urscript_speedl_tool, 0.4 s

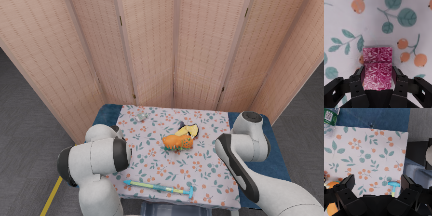R 316 833 390, 0 100 -2, -5 -2 -100, 85. L -287 1105 530, 0 100 0, -100 0 -4, 50. Camera 1134, -2 75 66, 100 2 0

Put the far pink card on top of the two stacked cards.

speedl(in_tool([0.000, 0.000, 0.000, 0.00, 0.00, 0.00]), a=5) # right
rq_move(0) # right
speedl(in_tool([-0.111, -0.006, -0.029, 0.00, 0.01, 0.06]), a=5) # left
rq_move(48) # left
